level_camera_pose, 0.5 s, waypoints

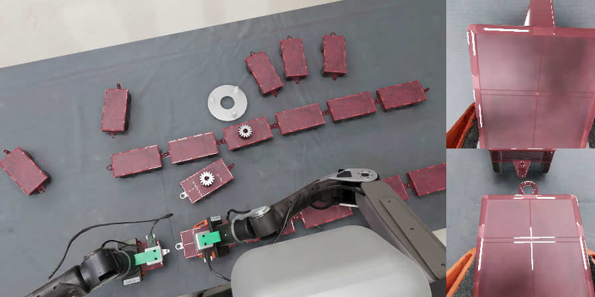R -63 880 -14, -75 64 -18, -23 0 97, 75. L -242 885 -62, 8 100 1, 24 -1 -97, 75. Camera 923, 0 96 29, 100 0 0
R484720247425564482477500597075 L440721234508600501524499403075

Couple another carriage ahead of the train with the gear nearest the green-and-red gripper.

R483717245422560480475501597062 L445721237508600502525500403061
